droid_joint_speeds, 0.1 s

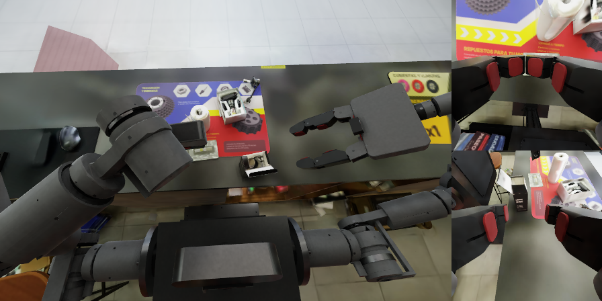R joints -116 -30 -35 74 -21 104 -62, 379 -270 141, 0 72 -69, 100 -1 0, 106. L joints -84 100 35 -65 -165 94 -60, 430 128 78, 31 1 -95, 5 -100 0, 1. Torso joints 434. Base. Camera 165 6 704, 36 -4 -93, -5 -100 2

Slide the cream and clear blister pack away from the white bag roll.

[0.00, 0.00, 0.00, 0.00, 0.00, 0.00, 0.00, 0.00, 0.66, 0.52, -0.33, 0.74, 0.30, 0.11, -0.27, 1.00, 0.000, 0.000, 0.000, 0.00]
